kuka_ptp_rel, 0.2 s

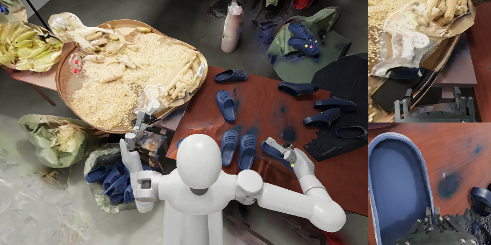R joints 75 107 -111 -101 17 15 15, 336 -586 136, 57 -21 -80, 68 -43 60, 6. L joints 4 16 -21 -117 12 55 -51, 462 317 203, 78 -22 -58, -27 -96 0, 70. Camera -155 39 1390, 47 3 -88, 3 -100 -2

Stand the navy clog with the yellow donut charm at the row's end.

R: PTP_REL {A1 -6.68, A2 1.33, A3 2.75, A4 2.01, A5 -7.67, A6 -11.21, A7 -3.81}
R: GRIP(0.0)
